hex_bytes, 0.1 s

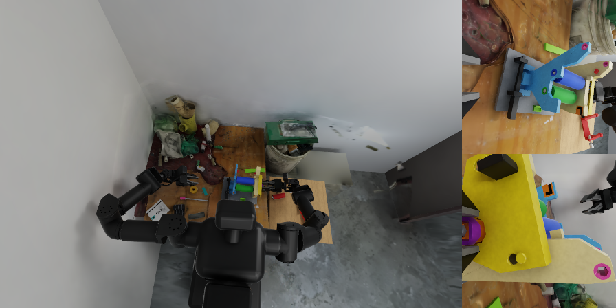R 251 1328 456, -97 24 6, 12 21 97, 31. L -197 1203 443, 77 63 8, 11 0 -99, 30. Camera 1424, 2 88 47, 100 -2 0

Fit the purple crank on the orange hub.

8038017F77FD7FE7E89B4800800800800800800B71
